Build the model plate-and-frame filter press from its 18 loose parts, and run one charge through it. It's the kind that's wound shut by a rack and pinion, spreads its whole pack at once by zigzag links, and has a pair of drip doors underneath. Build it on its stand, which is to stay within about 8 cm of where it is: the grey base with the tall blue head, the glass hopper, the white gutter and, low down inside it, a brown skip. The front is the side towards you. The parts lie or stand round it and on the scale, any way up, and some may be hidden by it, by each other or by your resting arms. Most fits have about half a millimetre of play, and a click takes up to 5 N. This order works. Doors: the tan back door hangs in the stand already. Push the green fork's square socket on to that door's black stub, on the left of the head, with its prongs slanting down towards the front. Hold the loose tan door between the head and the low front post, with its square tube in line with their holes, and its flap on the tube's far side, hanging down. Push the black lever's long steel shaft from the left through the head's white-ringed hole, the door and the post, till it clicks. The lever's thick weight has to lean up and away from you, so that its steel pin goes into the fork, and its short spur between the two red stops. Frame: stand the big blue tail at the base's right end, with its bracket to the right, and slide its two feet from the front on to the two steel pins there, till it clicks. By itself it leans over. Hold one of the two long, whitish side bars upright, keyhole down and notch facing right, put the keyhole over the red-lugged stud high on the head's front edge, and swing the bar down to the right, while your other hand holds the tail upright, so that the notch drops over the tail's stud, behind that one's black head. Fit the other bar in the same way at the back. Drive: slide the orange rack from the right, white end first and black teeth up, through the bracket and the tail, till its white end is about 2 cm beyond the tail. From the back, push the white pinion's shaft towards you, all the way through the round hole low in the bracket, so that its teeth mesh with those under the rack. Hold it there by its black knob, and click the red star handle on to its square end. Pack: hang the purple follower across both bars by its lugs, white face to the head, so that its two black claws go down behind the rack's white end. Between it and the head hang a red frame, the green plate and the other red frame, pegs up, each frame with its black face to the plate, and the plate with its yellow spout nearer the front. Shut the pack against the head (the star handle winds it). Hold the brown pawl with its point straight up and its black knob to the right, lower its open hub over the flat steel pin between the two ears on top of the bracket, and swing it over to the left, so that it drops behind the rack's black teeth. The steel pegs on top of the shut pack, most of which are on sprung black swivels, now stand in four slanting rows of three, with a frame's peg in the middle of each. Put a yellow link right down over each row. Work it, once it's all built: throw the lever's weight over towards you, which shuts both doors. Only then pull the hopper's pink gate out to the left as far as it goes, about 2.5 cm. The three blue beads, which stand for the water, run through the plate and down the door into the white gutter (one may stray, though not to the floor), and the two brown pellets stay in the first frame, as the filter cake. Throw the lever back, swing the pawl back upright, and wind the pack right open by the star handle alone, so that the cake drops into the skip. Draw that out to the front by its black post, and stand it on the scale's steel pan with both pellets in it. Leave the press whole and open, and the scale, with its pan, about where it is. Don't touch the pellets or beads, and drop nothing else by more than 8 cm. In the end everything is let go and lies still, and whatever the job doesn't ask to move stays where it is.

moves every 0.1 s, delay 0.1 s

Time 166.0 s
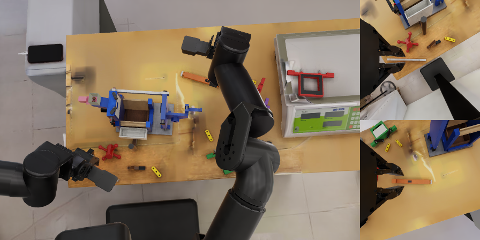C578 R532761345498600499529502596036e539664267 L429765267499600501452500412020e359666250

R501506499
R500507499500501498500
R499509499
R498509499
R499506499
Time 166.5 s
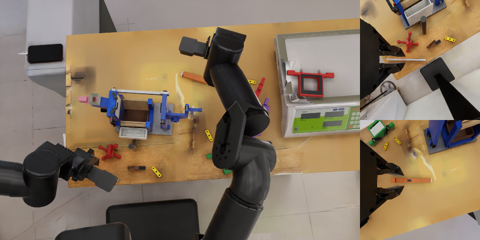C578 R532763346501600500530500595036e538665268 L429765267499600501452500412020e359666250

R500503499
hold
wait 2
L500509500
L501516500
L500517497498500500500
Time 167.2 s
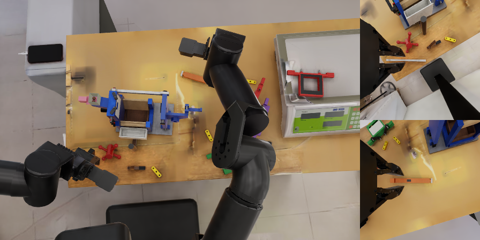C578 R532765346501600500530500595036e538665268 L429767267499600501452501412020e360667251

L500513498
L500511499
L500509499
L499508499
L499507500
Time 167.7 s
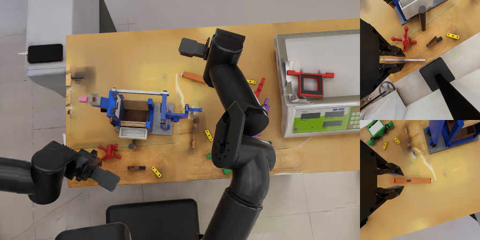C578 R532765346501600500530500595036e538665268 L429773267499600500452499412020e361670253

L500507500
L500507499
L500504499500500500480
L499502499500500500480
L499500500500500500487
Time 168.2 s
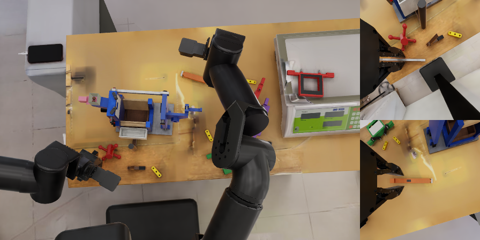C578 R532765346501600500530500595036e538665268 L429775267499600500452500412011e361672254

L499500500500500500493
L499500500500500500493
L499500499500500500493
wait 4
L499488500
L499476500
L504468505501497492493
L506469506500495484493
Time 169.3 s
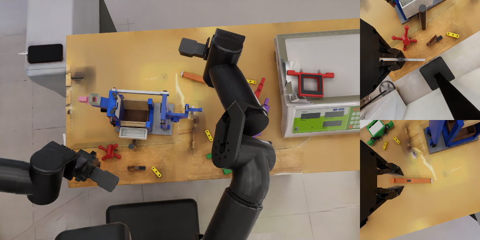C578 R532765346501600500530500595036e538665268 L429770266501600499452499412008e358670251

L505470508499494480493
L506470510499494480493
L507469511498493481493
L507470512497493481493e472521467
L508470512497494480493e477522470
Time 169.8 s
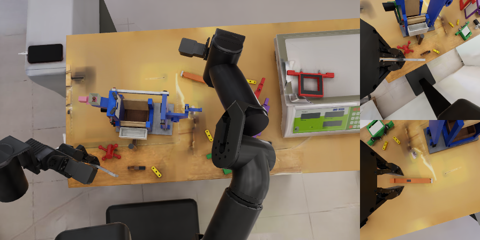C578 R532765346501600500530500595036e538665268 L434755269533594497462511408008e341674233

L508473511496494480493
L507473511496494481493
L507473512496494481493
L508472513495494481493
L508473514495495481493
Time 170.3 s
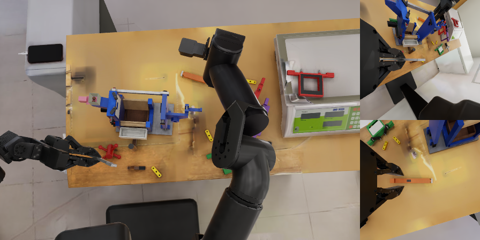C578 R532765346501600500530500595036e538665268 L439741273564577495474515404008e333682222

L508474514495496481493
L507475513495495482493
L507476514494496482493
L508476514494497481493
L508478515494497481493
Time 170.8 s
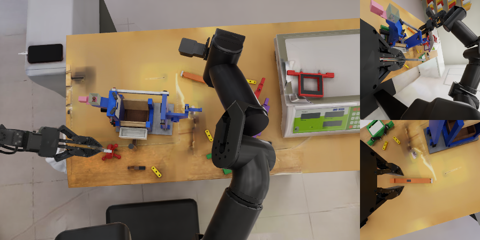C578 R532765346501600500530500595036e538665268 L444727279587550494486513402008e331687219

L509479514493497482493
L508481514493498482493e504516509
L508482514493499482493e505518511
L508486516492499481493
L508488517493499481493
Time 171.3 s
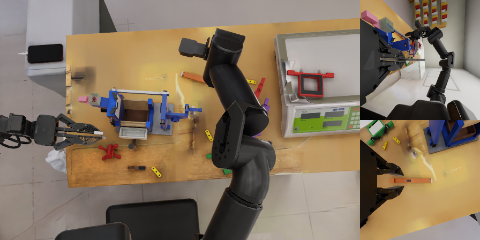C578 R532765346501600500530500595036e538665268 L448715287598517494493505400008e333693223

L505494515495500488493
L503500512497501494493
L502499510499500496493
L502499507
L501498506
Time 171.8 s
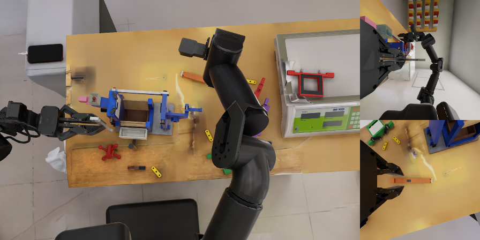C578 R532765346501600500530500595036e538665268 L449713293600501494494500400008e336697229

L501497507
L501498508
L502498508
L501497505
L501497501
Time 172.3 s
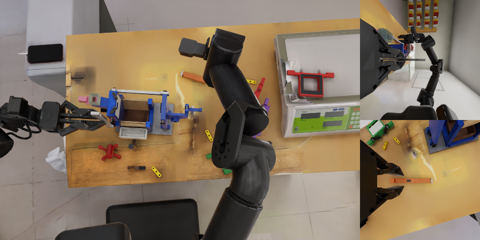C578 R532765346501600500530500595036e538665268 L449713296600500494494500400008e338698231

L501497500
L501498501
L501498501
L500497501
L500497500
L500498500
L500498500
L500498501
L500498501
L500498500
L500497500
L500498500
L500497501
L500497502
L501497503
L501497504
L501496503
L501496503
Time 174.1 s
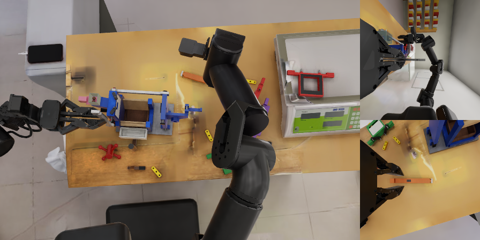C578 R532765346501600500530500595036e538665268 L450713297600500494494500400008e338698232

L501496502
L501497501
L500497501
L500497501
L500498501
L501498500
L501498500
L500498500
L500498500
L500498500
L500498500
L500498500
L500498500
hold
L501500500
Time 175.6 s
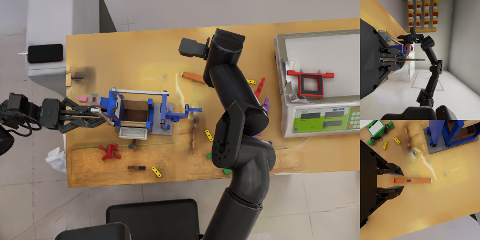C578 R532765346501600500530500595036e538665268 L450712298600500494494500400008e338698232

L501501499
L501501501
L501501503
L500501504
L500501504
L500500505
L500500506
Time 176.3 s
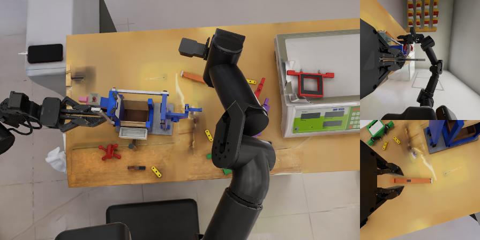C578 R532765346501600500530500595036e538665268 L450713299600500493493500400008e339698233

L500499505
L500499506
L500499504
L500499502
hold
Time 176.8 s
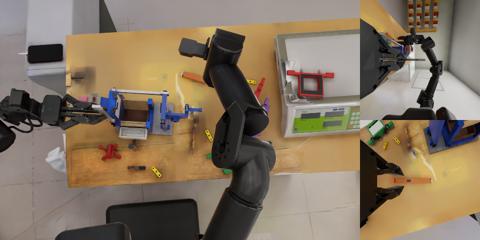C578 R532765346501600500530500595036e538665268 L450713301600500494494500400008e340698234

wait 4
L500499503
L500499504
L501499505
L501500505
L503500502500500503493
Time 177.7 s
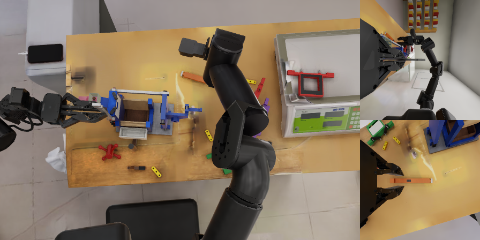C578 R532765346501600500530500595036e538665268 L450713302600500494494500400008e340698235

L505500500500500506493
L509500499501500512493
L512501499502500517493
L513502498502501519493
L513502498502501519493
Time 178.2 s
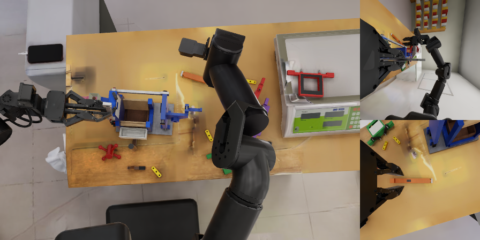C578 R532765346501600500530500595036e538665268 L454714302598519494494499400008e341692237

L513504498503501519493
L513505498503501519493
L512505499502501519493
L512506499502501520493e517480516
L511507499503501520493e520480517
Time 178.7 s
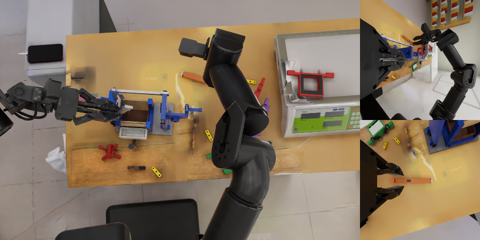C578 R532765346501600500530500595036e538665268 L460716302587550494494499400008e347679242

L511508499503500519493
L510509499502500519493
L510509499502501519493
L509510500502501519493
L508511500502501520493
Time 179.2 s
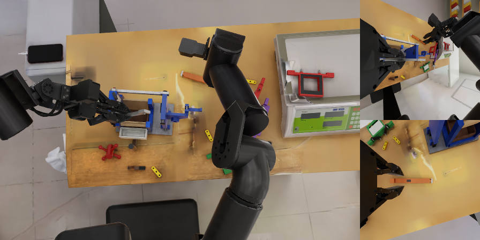C578 R532765346501600500530500595036e538665268 L465721301566575496494499400008e359668251

L507512500502500520493
L507512500502500519493e542481513
L504507500502501512493e525491508
L503507500501501510493
L502507501501500511493
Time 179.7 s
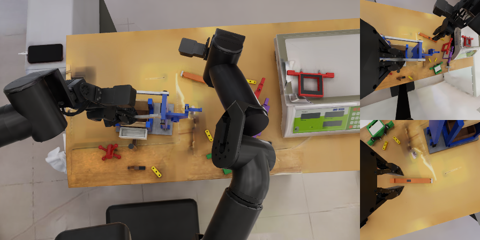C578 R532765346501600500530500595036e538665268 L468726301542591497494500400008e376659257

L503508501502500513493
L501505501501500508493
L501504501501500507493
L501506501501500508493
L501507501501500511493
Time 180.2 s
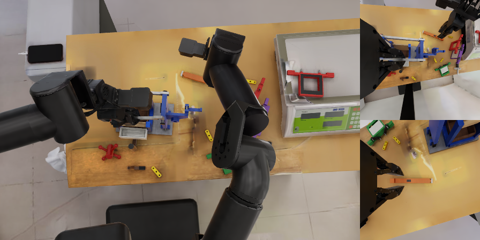C578 R532765346501600500530500595036e538665268 L469729301527596498494500400008e386655258

L500506501501500510493
L500504501501500506493e513501502
Le503503502
hold
hold
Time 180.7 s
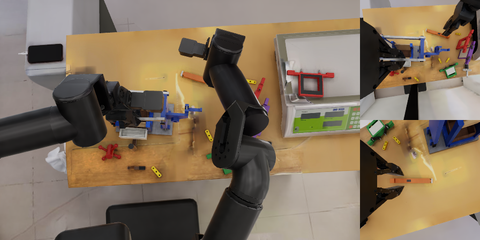C578 R532765346501600500530500595036e538665268 L469731301517599499494500400008e394654259

hold
L500501501501501501493
L501502501
L501503501501501503493
L501503501501501504493
L501503501501500505493
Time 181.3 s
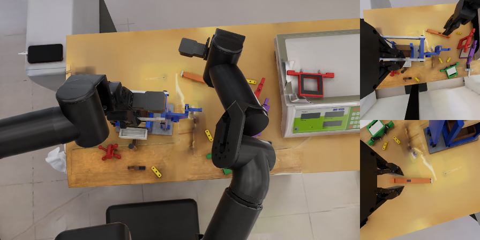C578 R532765346501600500530500595036e538665268 L469732301515599499493500400008e396653259

L501503501501500504493
L500502501e505503502
hold
hold
hold
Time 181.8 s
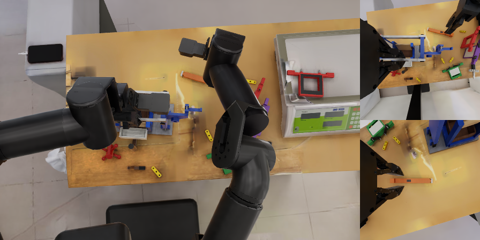C578 R532765346501600500530500595036e538665268 L469733301510599500493500400008e399653259

L501502501500500502493
L501504501500500505493
L501505501501500506493
L501505500501501506493
L501504500501501506493
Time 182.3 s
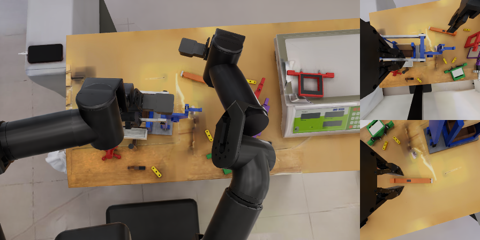C578 R532765346501600500530500595036e538665268 L469734301505600499494500400008e403653259

L501505501501500506493
L501503501501500504493
L501502500
L501501500
hold
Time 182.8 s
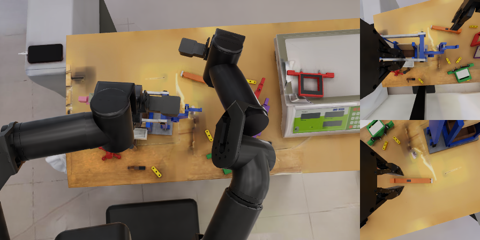C578 R532765346501600500530500595036e538665268 L469735301498600500494500400008e408654260

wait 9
L501501500500500500514
L501500500500500500514
L500500500500500500512
L499501500500500500505
hold
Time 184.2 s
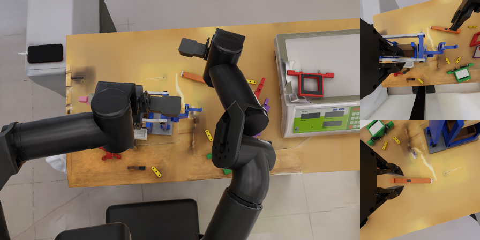C578 R532765346501600500530500595036e538665268 L470735301499600500493500400020e408654260

L498500500
L498500500
L498500500
L498500500
L498500500
L498500500
L498500500
L498500500
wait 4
R499508501
R499514501
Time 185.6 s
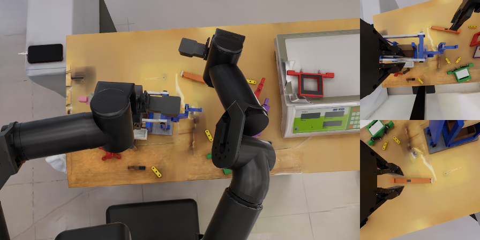C578 R532765346501600500530500595036e538666268 L470735301499600500493500400020e408654260

R499515500
R499512500
R499510500
R499508500
R499507500
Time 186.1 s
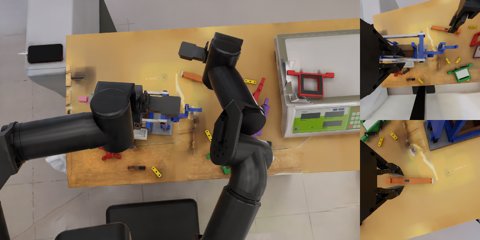C578 R532771346501600500530500595036e537669269 L470735301499600500493500400020e408654260

R499506501
R499504501
R499504501
R499505501
R499505500
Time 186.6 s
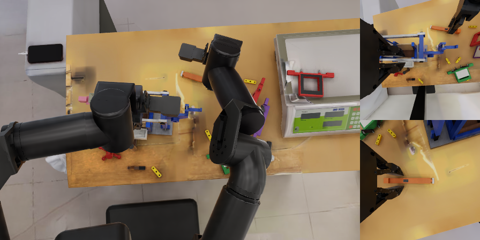C578 R532774346501600500530500595036e537671270 L470735301499600500493500400020e408654260

R499502500501500500464
R499500501501500500464
R500499500500501500474
R501499501500501500481
R500499501500500500481
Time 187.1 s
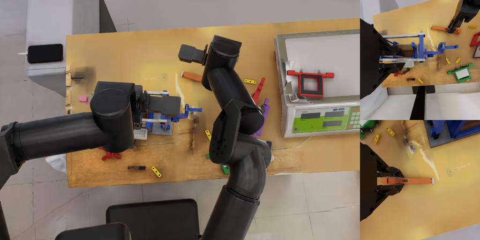C578 R532775346502600500531499595020e537671270 L470735301499600500493500400020e408654259

R499499500500500500481
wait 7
R500489500 L500488500
R500478500 L500476500
R503462498500498501490 L495469499502506495500
R506453495500497502490 L489468496502513491500
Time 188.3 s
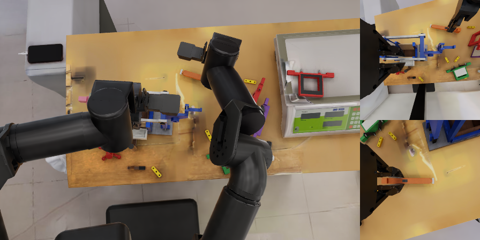C578 R531769345501600500530500595020e538667268 L469730300500600499491499400020e405652258

R511456490501496503490 L483478493502513490517
R513464484501495503490 L481490493503510491517e449507498
R515471481500495503490 L482498491502510492513e453513498
R516476478500495504490 L483503488501510492505
R518481473500494504490 L481506488502510492500
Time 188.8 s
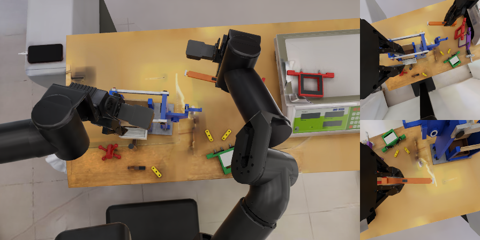C578 R536751338496600500522501598020e547655259 L461723296514599502471506404036e383651255

R519484471500494504490 L481507490502510492500
R517487470501494505490e535495467 L480509490502510492500
R517491469501493505490e537500465 L479512489503510492500
R516493468500493506490 L479513488503509492500
R511496466501492506490 L478515488503509492500
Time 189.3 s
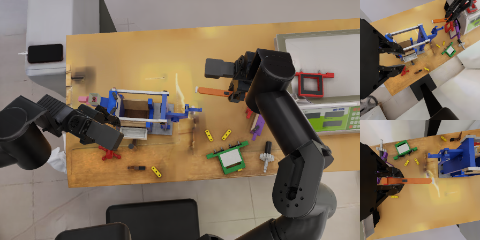C578 R545745324489599500509501600020e563651244 L452727290528596502455515412037e361659248

R507499464502491507490 L477518487504510492500
R503500468501492507490 L480517488503508493500e465531478
R496499483500496504490 L480520487503508492500e466534474
R488499495500498502490 L479523485504511490500
R488500499 L481520489503507493500
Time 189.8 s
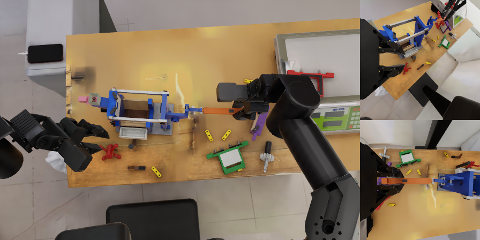C578 R546745311480598499497500600020e575654231 L443735283542591503442529424037e343672237

R490501500 L483523490503506493500
R490501500 L485526488506510491500
R492501500 L484525489503507493500
R496501500 L489525491503506494500
L494524494505506494500
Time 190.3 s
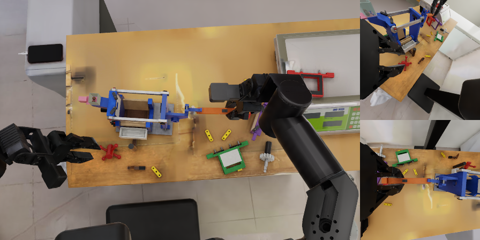C578 R541744311480598499496500600020e573653232 L435745278553584504436544437037e333684223

L494525493503505495500
L495520495502504496500
L496513497501502497500
L500511499
L504510500501501499500
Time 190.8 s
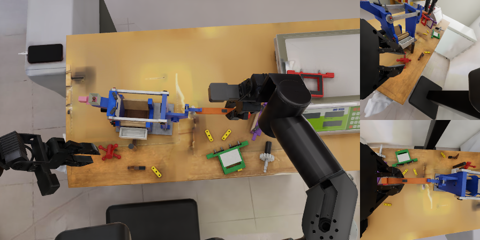C578 R541745311480598499496500600020e573653232 L433754276560580504435552444037e331688219

L505510500
L504508499
L504507499
L504507500500501499500
L504507500e501507503
